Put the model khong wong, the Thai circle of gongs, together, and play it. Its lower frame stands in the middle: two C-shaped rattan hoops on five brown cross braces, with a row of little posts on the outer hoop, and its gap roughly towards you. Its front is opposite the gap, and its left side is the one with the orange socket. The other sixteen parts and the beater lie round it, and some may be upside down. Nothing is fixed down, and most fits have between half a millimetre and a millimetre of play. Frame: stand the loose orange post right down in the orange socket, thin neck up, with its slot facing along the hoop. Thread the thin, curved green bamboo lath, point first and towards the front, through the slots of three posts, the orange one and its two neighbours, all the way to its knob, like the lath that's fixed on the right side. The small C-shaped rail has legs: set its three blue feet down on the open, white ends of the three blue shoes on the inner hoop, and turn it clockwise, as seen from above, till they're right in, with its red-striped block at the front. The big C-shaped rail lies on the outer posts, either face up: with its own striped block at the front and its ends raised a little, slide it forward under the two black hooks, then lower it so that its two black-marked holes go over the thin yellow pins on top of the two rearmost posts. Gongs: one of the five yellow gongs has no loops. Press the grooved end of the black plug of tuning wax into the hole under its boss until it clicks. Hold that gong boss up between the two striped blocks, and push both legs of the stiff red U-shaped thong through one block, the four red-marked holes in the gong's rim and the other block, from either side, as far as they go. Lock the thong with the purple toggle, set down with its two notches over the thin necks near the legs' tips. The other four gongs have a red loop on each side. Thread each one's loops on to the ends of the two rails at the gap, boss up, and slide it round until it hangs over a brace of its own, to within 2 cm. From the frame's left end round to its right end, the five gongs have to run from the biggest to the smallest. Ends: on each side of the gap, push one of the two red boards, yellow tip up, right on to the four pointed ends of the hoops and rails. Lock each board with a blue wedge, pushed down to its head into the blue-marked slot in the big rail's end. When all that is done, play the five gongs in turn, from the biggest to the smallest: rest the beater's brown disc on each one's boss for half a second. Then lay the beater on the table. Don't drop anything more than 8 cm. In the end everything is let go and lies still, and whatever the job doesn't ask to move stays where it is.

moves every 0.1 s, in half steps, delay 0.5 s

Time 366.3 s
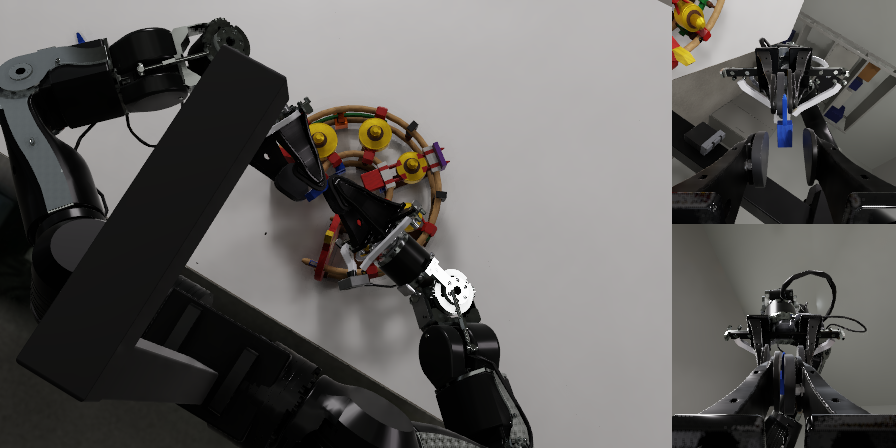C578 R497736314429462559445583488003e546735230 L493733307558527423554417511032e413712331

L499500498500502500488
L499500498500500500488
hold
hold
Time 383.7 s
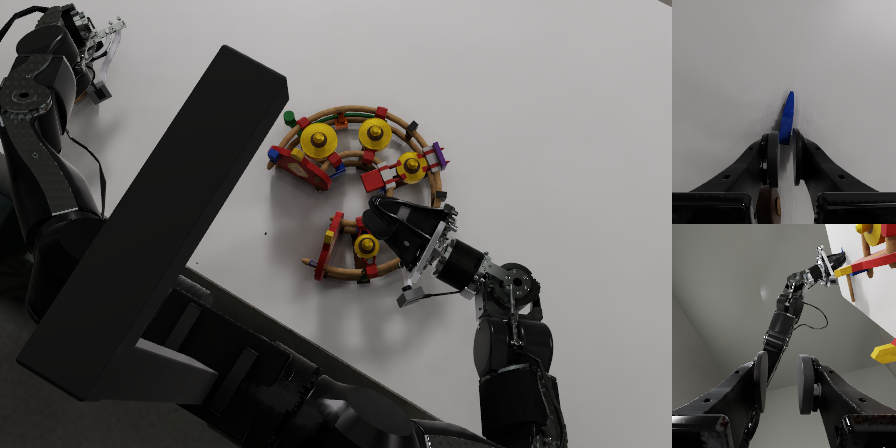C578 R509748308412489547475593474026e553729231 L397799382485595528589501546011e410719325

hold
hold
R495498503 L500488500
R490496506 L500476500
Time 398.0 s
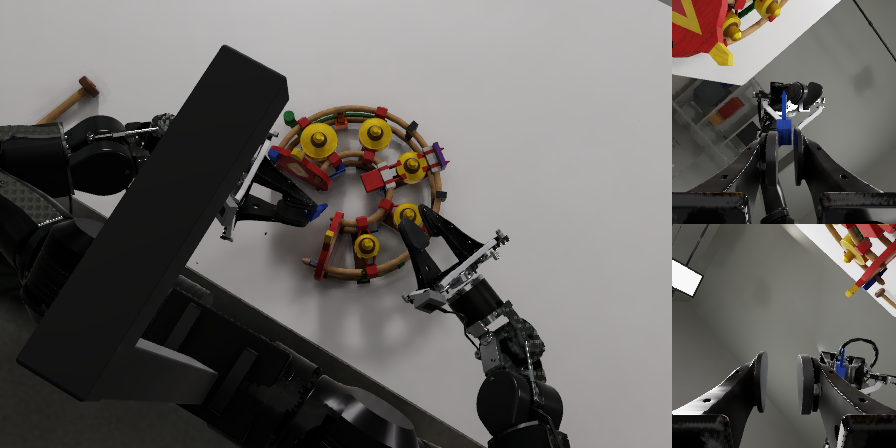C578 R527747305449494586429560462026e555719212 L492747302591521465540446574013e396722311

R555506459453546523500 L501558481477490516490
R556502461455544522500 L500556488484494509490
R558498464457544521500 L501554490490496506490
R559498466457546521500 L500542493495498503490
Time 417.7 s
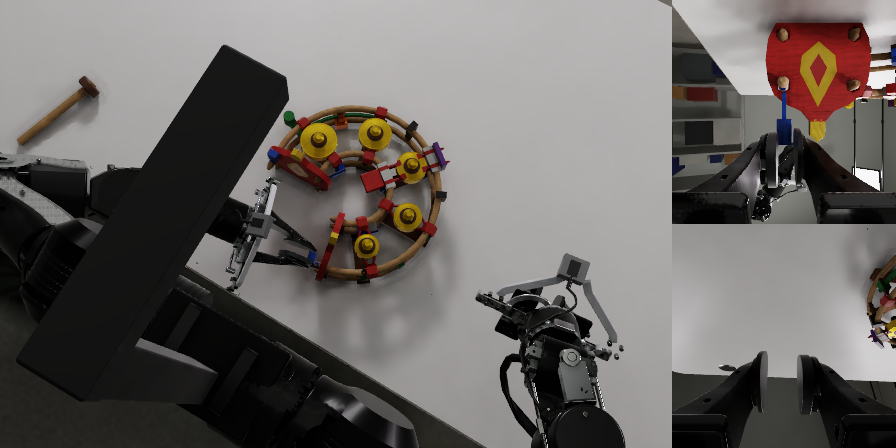C578 R566752280525582552409501542026e562693203 L492771294588536470533499595013e399729307

L500508500
L500506500
L502506499
L502506499
L502506499
L502504499
hold
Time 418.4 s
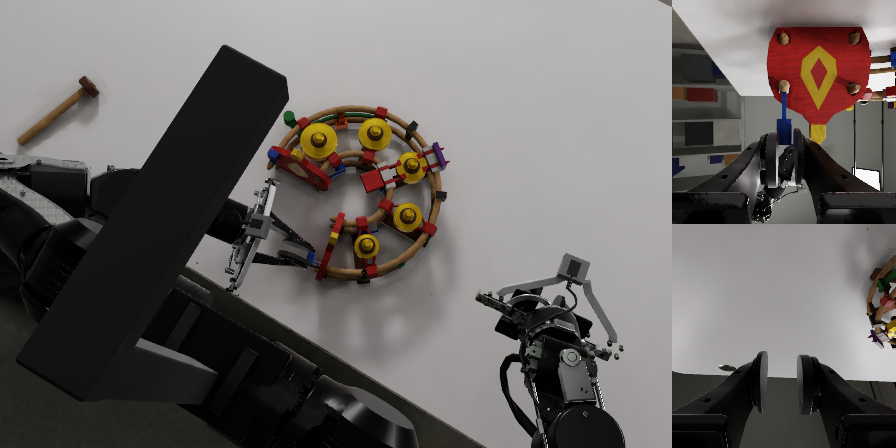C578 R566752280525582552409501542026e562693203 L492772294588536470533499595013e399729307

hold
hold
L502504499
L502506499
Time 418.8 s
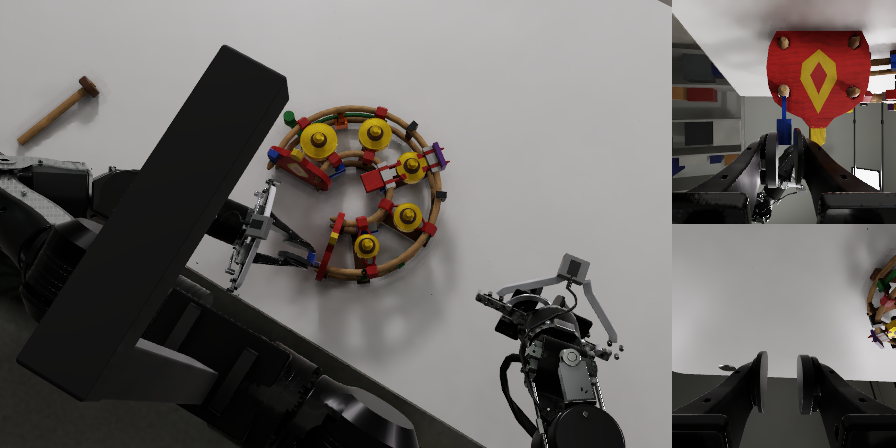C578 R566752280525582552409501542026e562693203 L492772294589535470533499595013e400729307

L503512498
L503516498
L503518498
L502516499
L502516499
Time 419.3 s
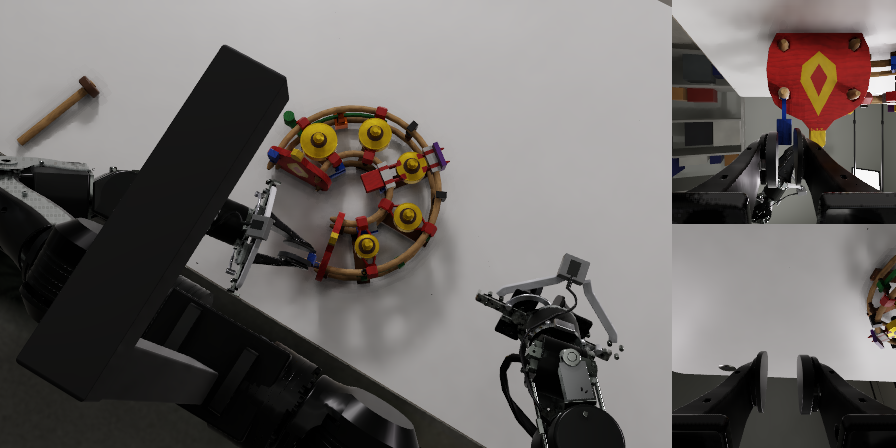C578 R566752280525582552409501542026e562693203 L492773294588536470533499595013e400730307

L502516499
L500514500
L500512500
L500514500
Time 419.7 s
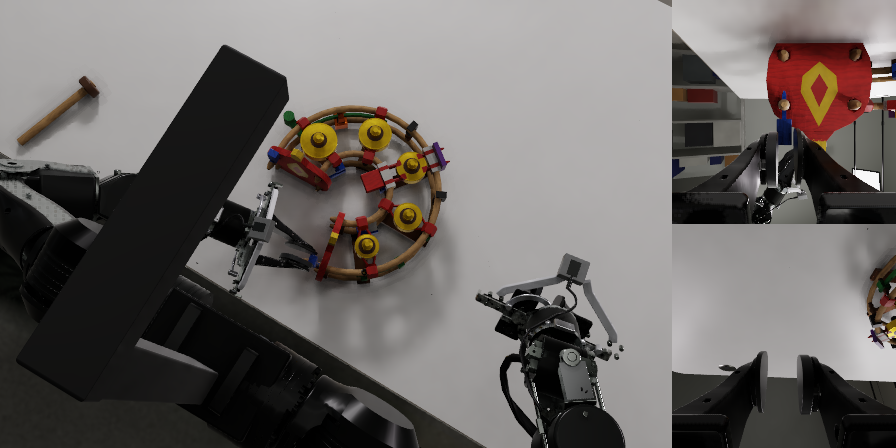C578 R566752280525582552409501542026e562693203 L492776294589535470533499595013e401731306

L500514500
L498514501503500505490
L497514499503500505490
L497514499503500505490
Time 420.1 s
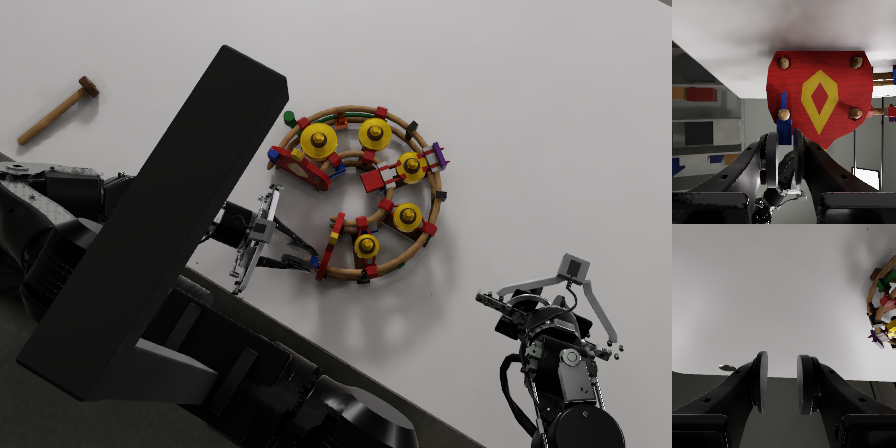C578 R566752280525582552409501542026e562693203 L492778294589534469533499595013e402732306

L498514501503500505490
L500514500503500505490
L499514498503500505490
L497514499503500505490
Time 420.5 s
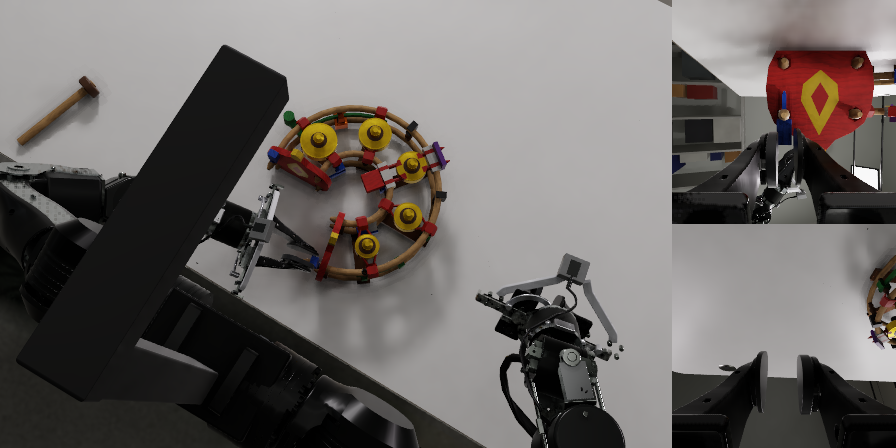C578 R566752280525582552409501542026e562693203 L493778294589533469533499594013e402732306

L498514501503500505490
L498514501503500505490
L500514500503500505490
L497514499503500505490
L498514501503500505490
L500514500503500505490
R494500501502496496474 L498506501502500503490
R489500504505492493474 L499500503500500500490
R476502507509484483488 L499500503501500502514
R463504508512476477500 L499502503501500502510
R442508511517466469500 L493494504501500502507
R431510513521460465500 L487484505
R419514512521458465500 L473466513
R421516511520458463500 L464454521502496503500
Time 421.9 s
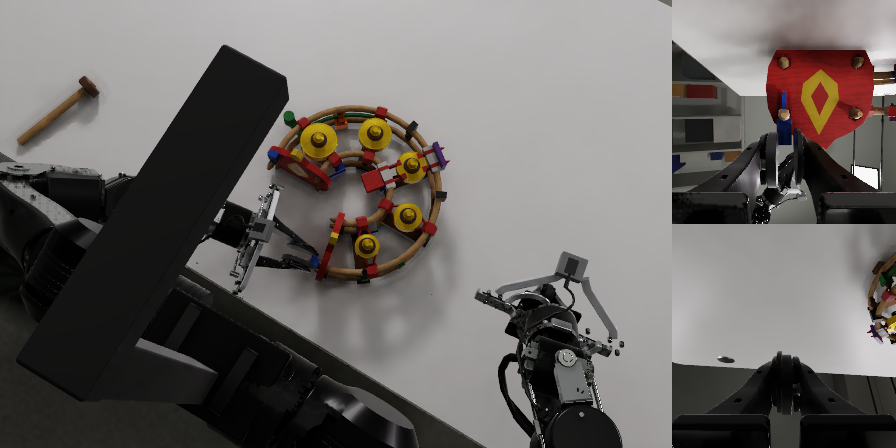C578 R566750283529577557408506538000e562693203 L492778294589533469533499595015e402732306

R420516514522458462500 L465454548505490520477
R422518513522458462500e470558488 L472460567507484535477
R424520512522458462500e467558487 L475464589512480540491
R429526509520460463500 L475472596514480543500
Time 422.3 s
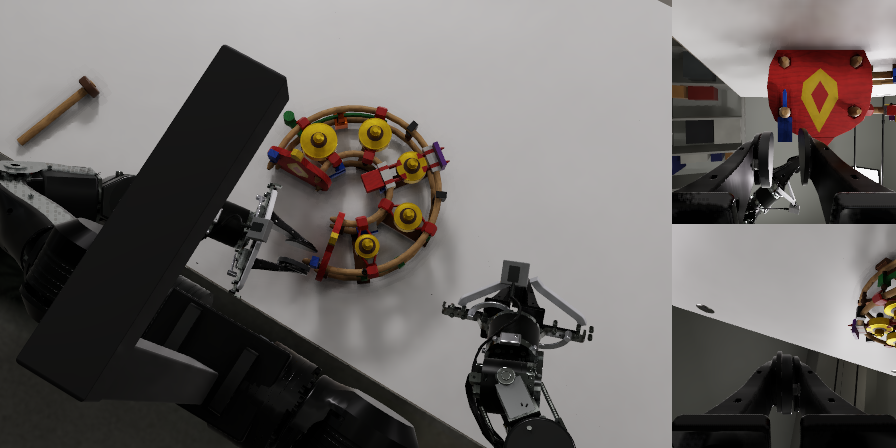C578 R556750287531557576406530516000e560697202 L491775294589533469533500594023e400729307

R430524511520460463500 L474484598512478544500
R429524514521458460500 L477486599511478542500
R430524515522458459500 L482494589511482538500
R433524516522460459500e470548508 L486498580512484532500
